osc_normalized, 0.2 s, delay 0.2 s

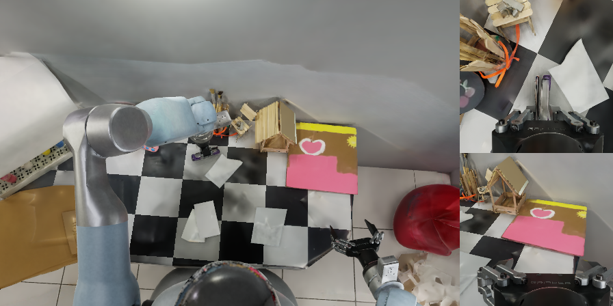R 291 -339 125, 77 19 -61, 25 -97 0, 104. L 502 106 33, 0 0 -100, -91 -42 0, 23. Camera 79 8 1233, 34 1 -94, 7 -100 2

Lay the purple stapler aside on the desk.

[0.000, 0.000, 0.000, 0.000, 0.000, 0.000, -1.00, 0.004, 0.007, -0.024, 0.000, 0.000, 0.000, 0.75]
